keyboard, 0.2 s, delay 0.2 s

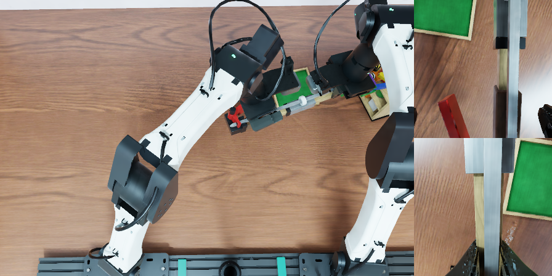R 280 767 384, -17 98 -6, -35 0 94, 16. L 102 746 346, 34 93 13, 33 1 -94, 93. Camera 905, -3 94 33, 100 4 0

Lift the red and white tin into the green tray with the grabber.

R> d1 w1 x16 L> d1 f4
